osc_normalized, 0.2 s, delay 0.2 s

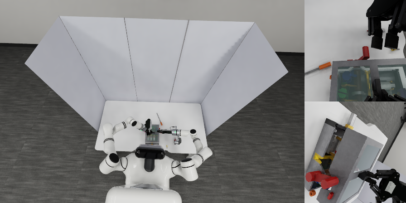R 340 -71 202, 15 91 -39, -48 42 77, 25. L 341 6 137, 2 -50 -87, -100 -4 0, 10. Camera -82 -11 1504, 50 2 -87, 6 -100 1

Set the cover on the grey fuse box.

[0.000, 0.000, 0.000, 0.000, 0.000, 0.000, 0.21, 0.001, 0.003, -0.057, 0.000, 0.000, 0.000, 1.00]
